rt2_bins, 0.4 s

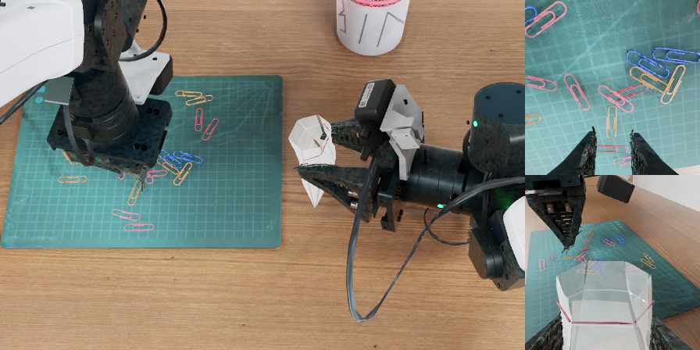R 371 -15 73, 33 93 -18, 94 -33 -1, 48. L 371 177 47, 5 -3 -100, -20 -98 2, 23. Camera -22 7 715, 50 5 -87, 4 -100 -3

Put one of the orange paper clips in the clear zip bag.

0 128 128 128 128 128 128 138 128 128 128 128 128 128 195
